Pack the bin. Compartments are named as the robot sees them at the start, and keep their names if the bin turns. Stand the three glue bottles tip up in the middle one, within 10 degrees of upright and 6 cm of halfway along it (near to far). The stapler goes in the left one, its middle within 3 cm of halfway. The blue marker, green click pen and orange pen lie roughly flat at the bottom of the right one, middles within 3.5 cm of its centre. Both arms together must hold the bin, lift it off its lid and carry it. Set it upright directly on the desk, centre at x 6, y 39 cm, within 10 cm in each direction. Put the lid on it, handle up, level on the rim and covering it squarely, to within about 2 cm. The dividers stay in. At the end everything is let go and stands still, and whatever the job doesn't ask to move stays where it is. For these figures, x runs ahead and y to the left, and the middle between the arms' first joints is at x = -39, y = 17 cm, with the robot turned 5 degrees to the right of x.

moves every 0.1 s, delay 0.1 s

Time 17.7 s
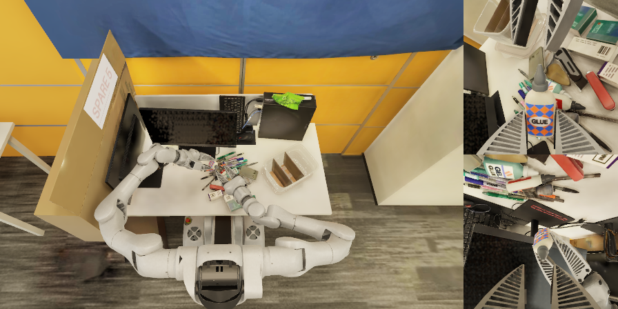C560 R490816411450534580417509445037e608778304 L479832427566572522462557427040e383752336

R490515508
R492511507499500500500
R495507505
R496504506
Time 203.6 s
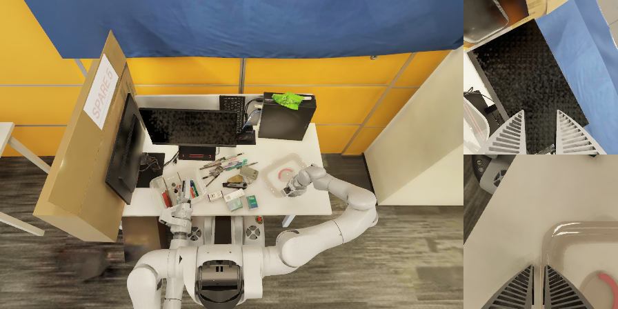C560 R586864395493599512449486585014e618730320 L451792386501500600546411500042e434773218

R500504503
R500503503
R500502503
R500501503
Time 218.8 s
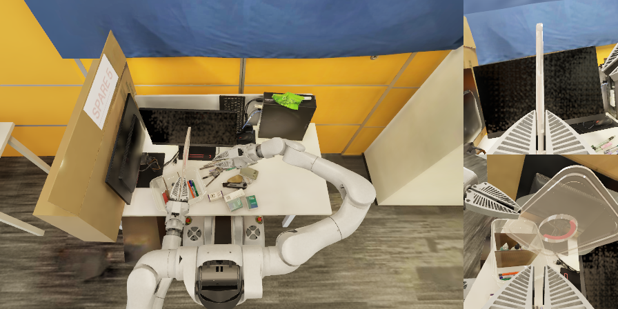C560 R485784403422562511485465592014e612726333 L447791387505506600598519494010e413772222

R527523501510488499500 L495505492499500518491
R527521501511487499500 L494506492499500518491
R527520501512487499500 L495508491498500517491
R527521500511487499500 L495510491498500517491
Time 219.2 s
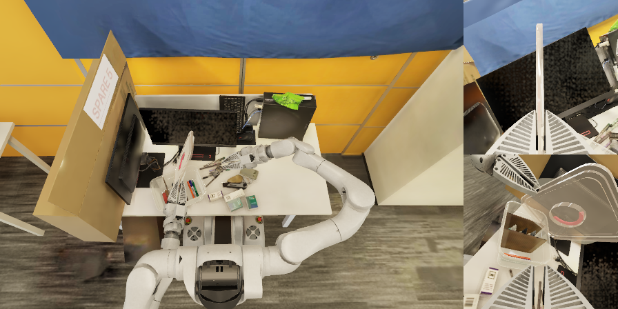C560 R496792404421561507468450580014e614732330 L444793384503509600589544494010e408768222

R517514500506492499500 L495512492498500517491
R506506499 L495513492498501517491
R501503499 L494515491498501517491
R501503499 L494516491498500517491
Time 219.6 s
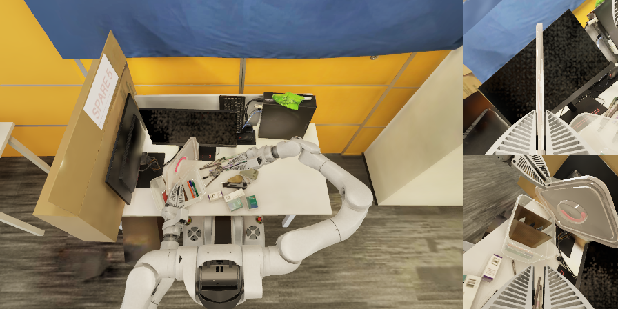C560 R501796404421561504461444573014e614735330 L441797381500511599575566492010e405765222

R501502499 L494518491498500517491
R501502499 L494518492497501517491
R501502500 L494520492497501517491
L495521491497501517491
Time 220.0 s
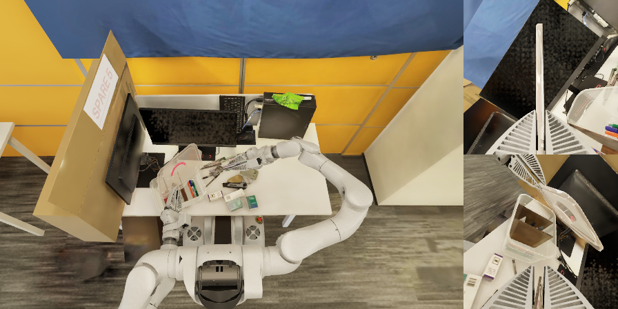C560 R501796404421561504461444573014e614735330 L439803379498514599555583490010e402764223

L494521491497501517491
L494520492497501517491e491501507
L495520493497501516491e491502508
L496516495498501513491
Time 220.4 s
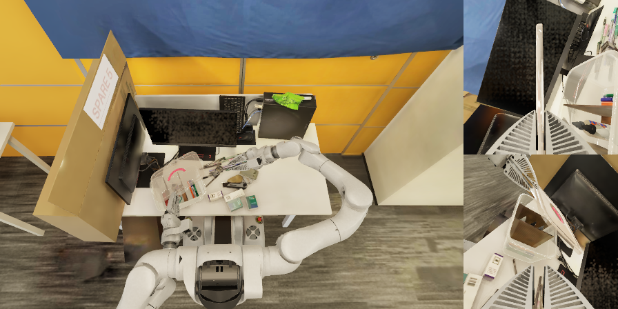C560 R501796404421561504461444573014e614735330 L436811375495517598533593486010e400764224

L497513496498501510491
L499507497499501506491
L499506498499501505491
Re500494500 L499506498499501505491
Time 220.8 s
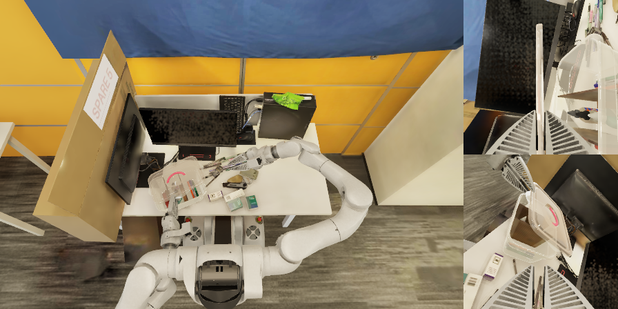C560 R501796404421561504461444573014e614735330 L435815374494518598520597483010e399765226

Re500494500 L499506497499500505491
R499495502 L499505497499500504491
R500498501 L498506498499500504491
R500499500 L499505498500501504491
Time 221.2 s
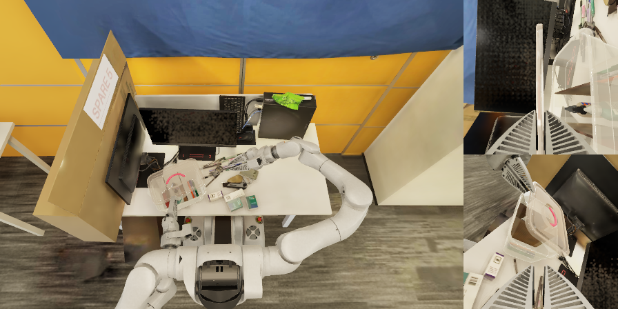C560 R502797404421562504460444573014e614734330 L434817373493519598513597482010e399765226

L499505498500501504491
L499503499500500503491
hold
Le497501503
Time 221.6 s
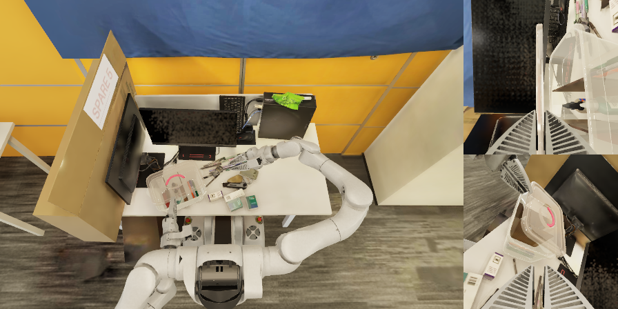C560 R502796404421562504460444573014e614733330 L433819372493519598509598482010e398766226

Le496500503
hold
hold
hold
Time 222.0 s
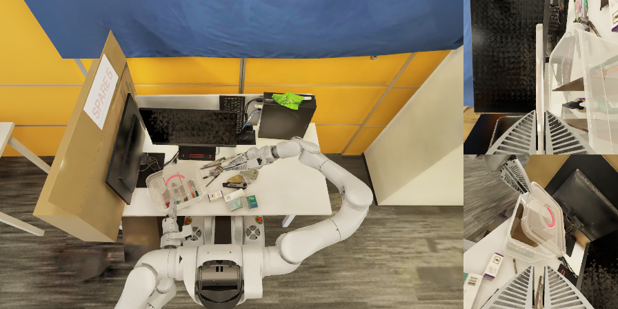C560 R502796404421561504460444573014e614733330 L433819372492519598508598482010e398766227

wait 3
L502506500500501500491
L504513500499502500491
L504514499
L502511499
L503507496
